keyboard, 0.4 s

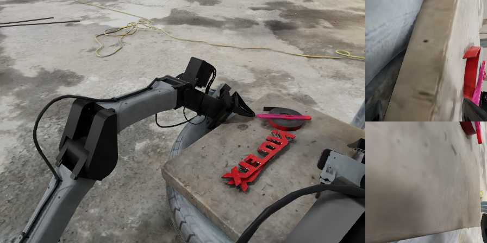R 357 426 405, 0 49 87, 32 -83 47, 96. L 167 438 598, 89 46 0, 46 -87 -17, 73. Camera 630, 0 59 81, 100 0 0

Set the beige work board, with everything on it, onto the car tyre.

R> d3 r22 s15 i1 x1 L> a25 r16 s5 k1 e1 z11
